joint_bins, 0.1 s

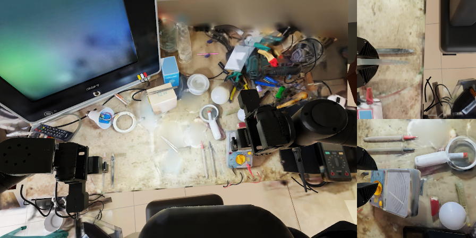R joints 78 -110 -69 -140 -167 20 -77, 266 -197 141, 0 0 -100, 0 -100 0, 19. L joints 64 98 42 -128 -35 -39 -60, 251 296 48, 0 -2 -100, 2 100 -2, 9. Camera 163 21 777, 33 -4 -94, -11 -99 0

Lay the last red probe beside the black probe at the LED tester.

128 128 128 128 128 128 128 52 132 132 126 129 124 134 133 0
